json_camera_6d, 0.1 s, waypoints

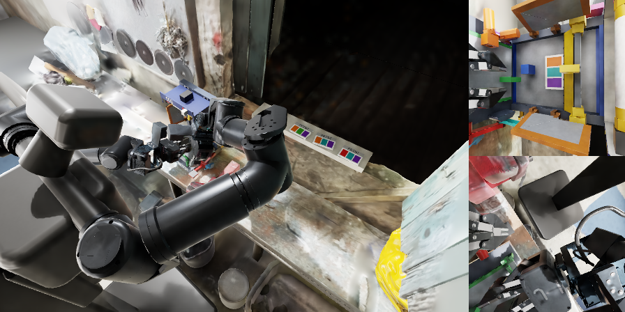R -147 28 916, -39 66 64, -30 -75 59, 0. L -184 -50 1006, 62 -32 72, 75 51 -42, 25. Camera 824, 0 -64 -77
{"right": {"position": [-0.147, 0.028, 0.916], "rotation": [-0.871, -0.036, -0.490, -0.301, -0.749, 0.590], "gripper": 0.000}, "left": {"position": [-0.184, -0.050, 1.006], "rotation": [0.231, -0.796, -0.559, 0.753, 0.511, -0.416], "gripper": 0.025}}

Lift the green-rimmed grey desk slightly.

{"right": {"position": [-0.147, 0.028, 0.916], "rotation": [-0.874, -0.022, -0.486, -0.308, -0.749, 0.587], "gripper": 0.000}, "left": {"position": [-0.178, -0.054, 1.013], "rotation": [0.229, -0.797, -0.559, 0.755, 0.508, -0.414], "gripper": 0.024}}
